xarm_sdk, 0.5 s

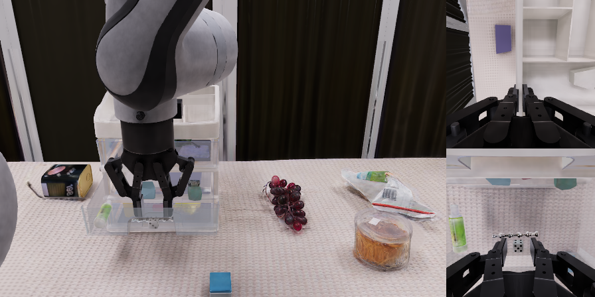R 384 110 102, -1 0 -100, -3 -100 0, 32. L 624 162 235, -1 0 -100, -100 2 1, 5. Camera -180 22 445, 92 -4 -40, -4 -100 0
right.set_servo_cartesian([384.1, 110.1, 101.6, -179.9, 0.5, -1.4])
right.set_gripper_position(319)
left.set_servo_cartesian([623.8, 162.5, 235.4, 179.6, 0.1, -91.2])
left.set_gripper_position(48)

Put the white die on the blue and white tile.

right.set_servo_cartesian([383.6, 110.1, 96.8, -179.9, 0.5, -1.4])
right.set_gripper_position(0)
left.set_servo_cartesian([623.9, 162.3, 235.3, 179.5, 0.0, -91.2])
left.set_gripper_position(2)
